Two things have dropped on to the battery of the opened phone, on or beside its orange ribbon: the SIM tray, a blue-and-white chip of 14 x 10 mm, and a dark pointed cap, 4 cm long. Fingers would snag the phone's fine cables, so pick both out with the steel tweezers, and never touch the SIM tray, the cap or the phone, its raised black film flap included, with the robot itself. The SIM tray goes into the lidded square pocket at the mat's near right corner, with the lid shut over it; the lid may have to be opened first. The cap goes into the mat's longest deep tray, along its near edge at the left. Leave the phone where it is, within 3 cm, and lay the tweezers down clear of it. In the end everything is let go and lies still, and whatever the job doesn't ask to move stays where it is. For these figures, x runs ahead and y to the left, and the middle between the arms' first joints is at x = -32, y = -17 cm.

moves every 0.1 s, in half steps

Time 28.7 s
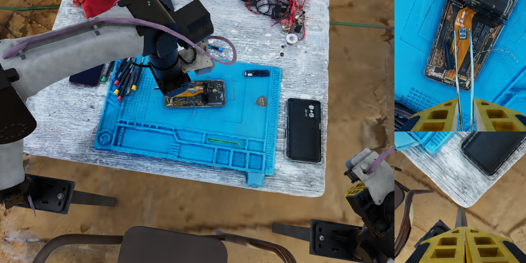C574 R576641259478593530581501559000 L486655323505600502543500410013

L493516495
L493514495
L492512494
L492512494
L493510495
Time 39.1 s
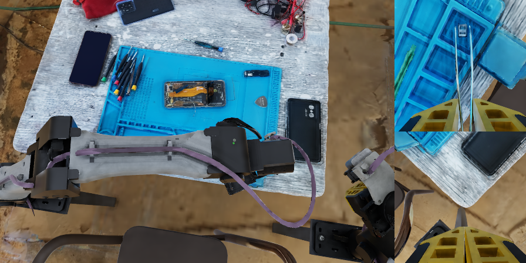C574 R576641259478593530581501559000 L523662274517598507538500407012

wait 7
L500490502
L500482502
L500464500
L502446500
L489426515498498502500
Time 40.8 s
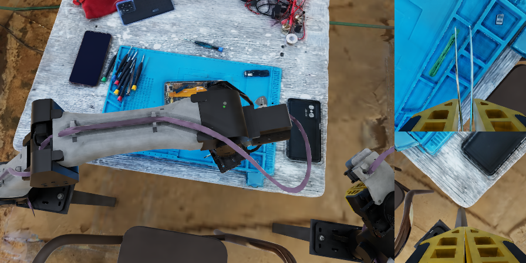C574 R576641259478593530581501559000 L514652285509599507544503410012

L446448535494500501500
L447450539496500499500
L434458546494500501500
L451462538
L450462544495500497500
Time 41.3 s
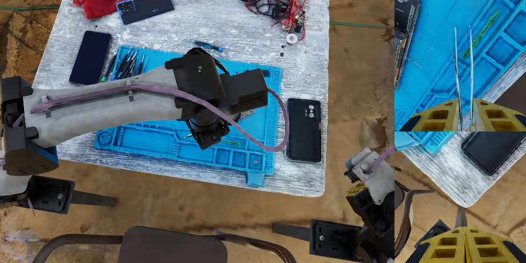C574 R576641259478593530581501559000 L504649294505600505547503412012

L449464544495502497500
L437464549494500499500
L455464537
L454466541495500497500
L450470540496502499500
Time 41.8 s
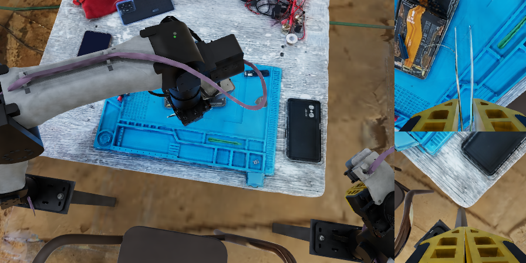C574 R576641259478593530581501559000 L495647305502600504549502413012

L439474547494502501500
L450472534
L449474536496500499500
L450478532494502499500
L449480530494502499500
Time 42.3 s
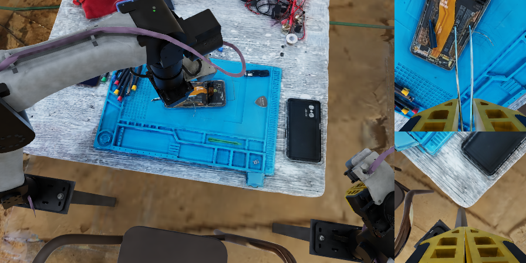C574 R576641259478593530581501559000 L485648315499600502551502414012

L457480528
L465486518496502499500
L476490510
L482492504
L487492505499502494500
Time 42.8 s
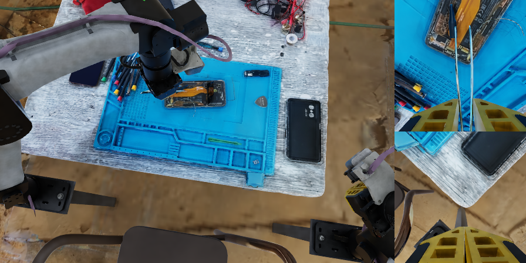C574 R576641259478593530581501559000 L479651319495600499552502415012

L491486506500502492500
L492484508500500492500
L494482508500500492500
L494484508500500492500
L495482503500502492500
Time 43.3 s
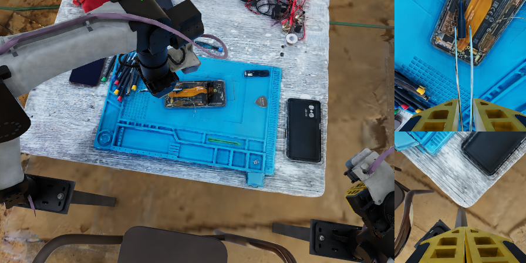C574 R576641259478593530581501559000 L477654321495600499553502415012

L496480501501502494500
L500474498500502492500
L500472498500502492500
L500472498500502492500
L499472496500500492500
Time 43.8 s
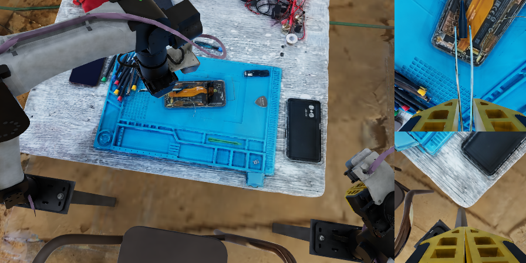C574 R576641259478593530581501559000 L477653322496600499552501415013

L499476496501500494500
L499486496
L499498496
L497504497
L498504498
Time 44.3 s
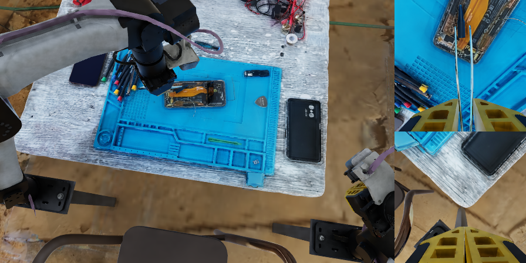C574 R576641259478593530581501559000 L477650321499600500552500415013

L498504498
L498504498
L500504500
L500504500
L500504502
L500504502
L500504502
L500516502
L500526502
L501532504
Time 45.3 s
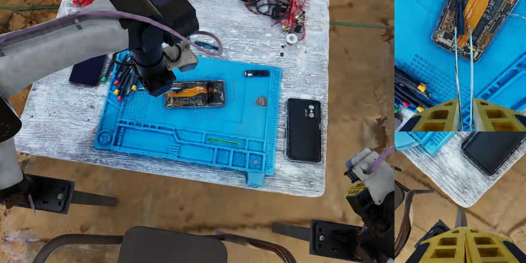C574 R576641259478593530581501559000 L476652321498600499552500415013

L501532504
L506528507
L505528505
L505522505
L505524505
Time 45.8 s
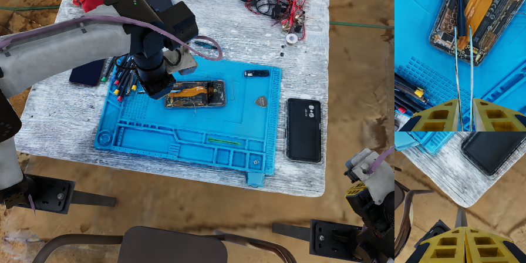C574 R576641259478593530581501559000 L476655321498600499552500415013

L505524505
L503522505
L503520503
L503518503
L503516503
